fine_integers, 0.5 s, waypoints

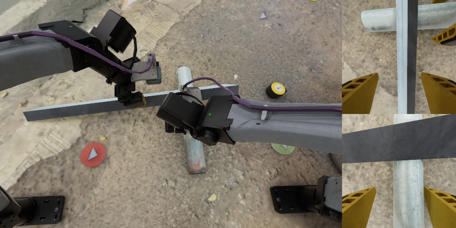R 245 -63 37, 46 6 -89, 4 -100 -5, 87. L 332 74 89, 10 -42 -90, -100 -6 -8, 78. Camera 49 2 547, 39 -3 -92, -4 -100 2
24510,-6304,3651,-29971,-461,-7249,8676,33161,7408,8935,20508,-19709,5427,7819

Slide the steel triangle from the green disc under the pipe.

21746,-7075,9126,-29818,-508,-7141,8810,31486,8779,11378,20758,-19845,3972,7844
